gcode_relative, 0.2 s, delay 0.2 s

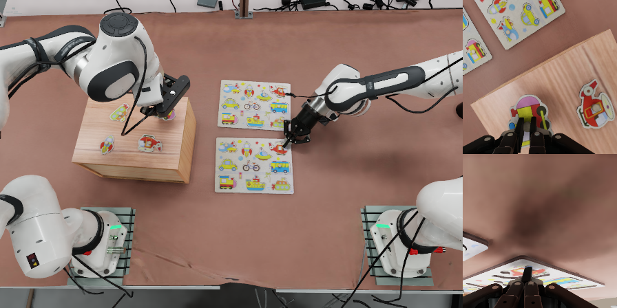R 323 -154 17, -54 54 -65, -71 -70 1, 0. L 353 263 271, 0 0 -100, -84 54 1, 12. Camera -52 39 1041, 31 2 -95, 0 -100 -2

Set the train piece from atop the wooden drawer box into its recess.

T1 G91 G1 X0.0 Y0.0 Z0.6
T2 G91 G1 X-26.7 Y-30.9 Z-2.2 A0.1 B0.2 C1.5 S0.4
